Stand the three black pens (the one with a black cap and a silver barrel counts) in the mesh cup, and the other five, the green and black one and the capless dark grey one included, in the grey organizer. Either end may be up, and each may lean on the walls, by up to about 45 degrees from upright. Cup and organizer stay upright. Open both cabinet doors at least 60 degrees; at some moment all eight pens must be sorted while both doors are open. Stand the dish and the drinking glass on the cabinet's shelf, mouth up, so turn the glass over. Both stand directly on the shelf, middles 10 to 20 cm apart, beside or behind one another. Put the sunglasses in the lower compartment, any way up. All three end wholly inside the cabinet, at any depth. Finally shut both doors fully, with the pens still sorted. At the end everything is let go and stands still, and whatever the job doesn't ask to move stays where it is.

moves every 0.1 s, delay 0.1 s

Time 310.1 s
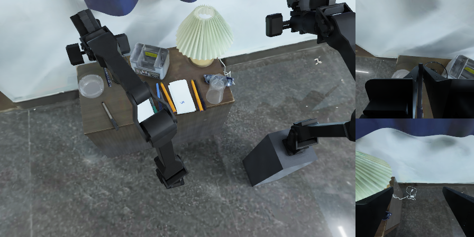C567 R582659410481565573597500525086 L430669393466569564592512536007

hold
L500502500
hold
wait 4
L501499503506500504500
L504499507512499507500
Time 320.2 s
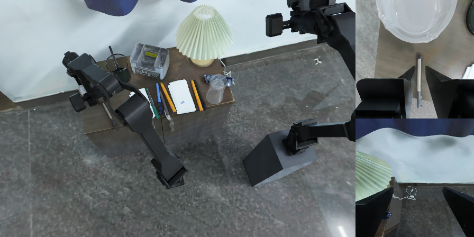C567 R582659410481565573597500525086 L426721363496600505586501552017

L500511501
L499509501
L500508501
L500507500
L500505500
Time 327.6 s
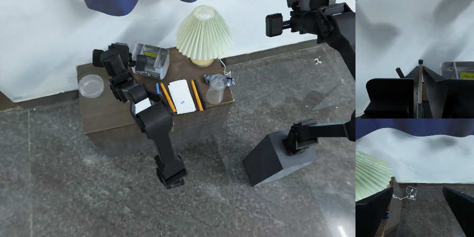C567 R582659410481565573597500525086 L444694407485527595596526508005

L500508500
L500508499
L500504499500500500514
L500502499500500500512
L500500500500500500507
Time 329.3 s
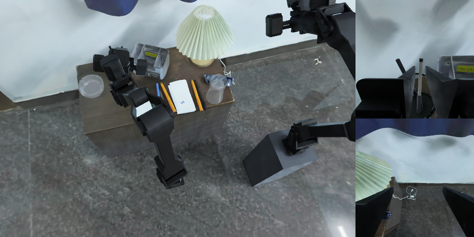C567 R582659410481565573597500525086 L446696401486535593597521507017

L504502489489496489500
L506502489489496489500
L506502489489496490500
L503500493494498494500
L503500494495498495500
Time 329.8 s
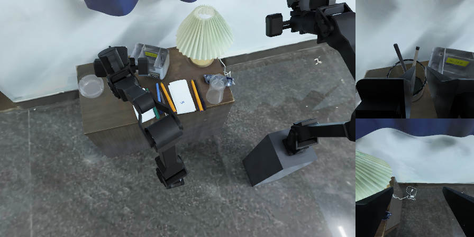C567 R582659410481565573597500525086 L448696396486552584599507511017

L504501493494497494500
L504500493494497494500
L503500493494497494500
L504501494495497495500
L504501494495497495500
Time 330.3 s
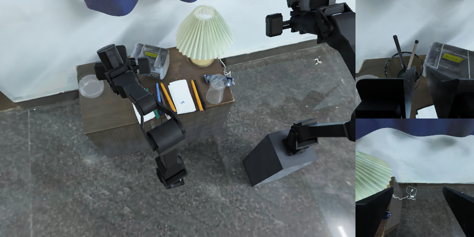C567 R582659410481565573597500525086 L449696393488562578599499516017

L503501495496498496500
L502500496496498496500
L502500496496498497500
L502500495497498497500
L503500496497499497500
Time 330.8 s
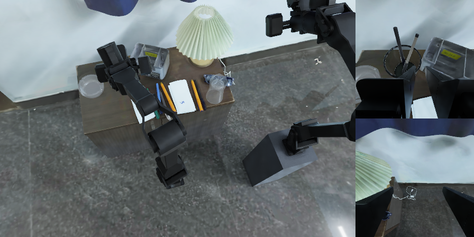C567 R582659410481565573597500525086 L451697391489567573598495520017

L503500496497498496500
L502499497498499497500
L502500497498498498500
L503501497497498498500
L502500496497498497500
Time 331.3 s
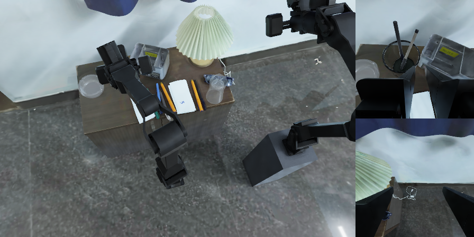C567 R582659410481565573597500525086 L451697389490571570597491522017

L502500496497498497500
L503501496497498497500
L503500497497499497500
hold
hold
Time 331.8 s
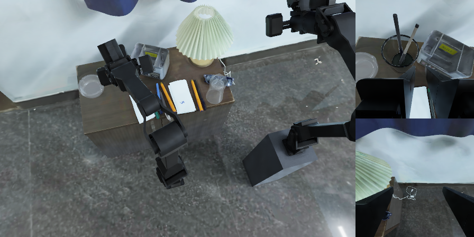C567 R582659410481565573597500525086 L453697388491575566596488526017

hold
hold
L508507500496499498500
L529521501488497493500
L554536497477496489500
L568543487468494491500
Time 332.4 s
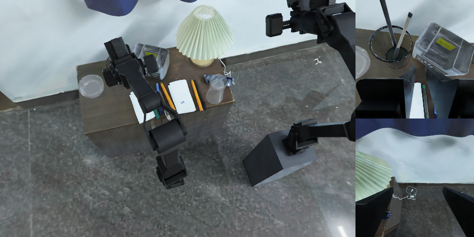C567 R582659410481565573597500525086 L463704388496585553594485531017

L567538478466494497500
L554527476472495503500
L533516481482497504500
L513506491493499503500
L502501499
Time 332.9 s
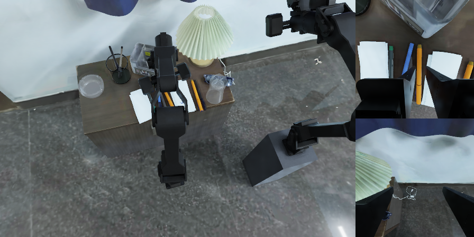C567 R582659410481565573597500525086 L486716379493598516592500540017

hold
hold
hold
L500505500
L500511500
L500514500
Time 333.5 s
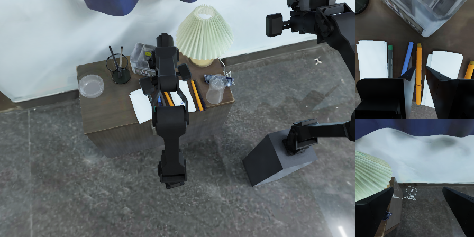C567 R582659410481565573597500525086 L486718379493598516592500540017

L500513502
L500512501
L500511501
L499509501
L500508501
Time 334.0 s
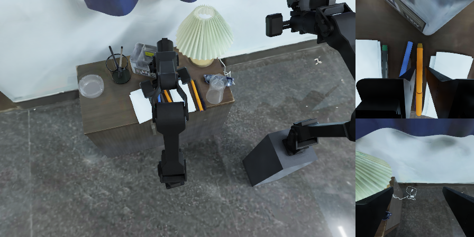C567 R582659410481565573597500525086 L486724380493598516592500540017

L501506501
L500504501
L499504500
L500504501
L500503500
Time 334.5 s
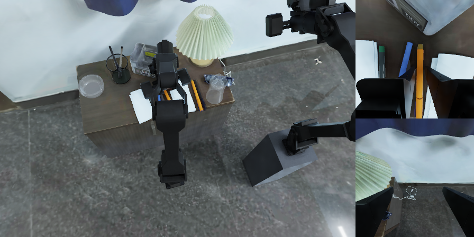C567 R582659410481565573597500525086 L486726380493598516592500540017

hold
L501502499500501499495
L501502500500501499495
L500502500499500500495
L500501500499500500495
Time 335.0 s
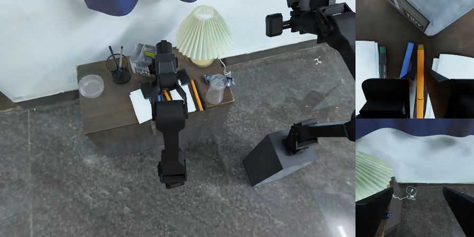C567 R582659410481565573597500525086 L485726380493598516592500540011

L500501500500500500495
L501501500500500500495
L501502499500500500495
L500501500500500500495
L501502499499500500495
